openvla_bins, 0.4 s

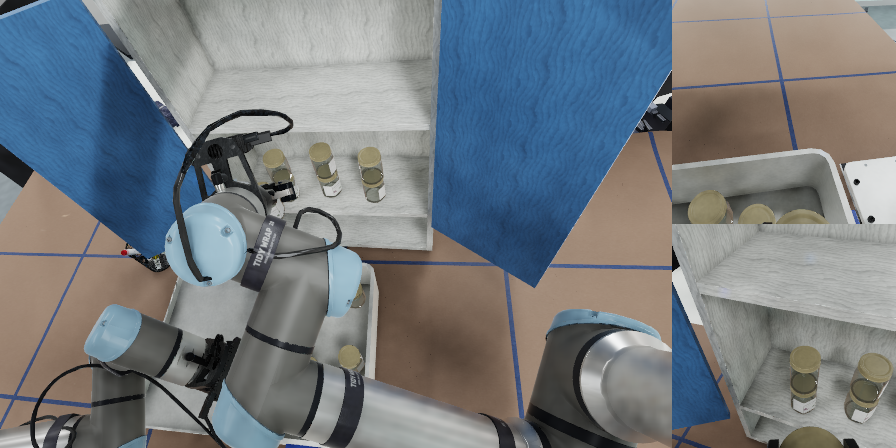R -130 -54 679, -1 -24 97, 96 -26 -5, 47. L -86 299 697, 76 49 42, -27 84 -47, 47. Camera 923, -18 -52 -84

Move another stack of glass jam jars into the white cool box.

135 192 188 121 107 94 21 128 128 128 128 128 128 22
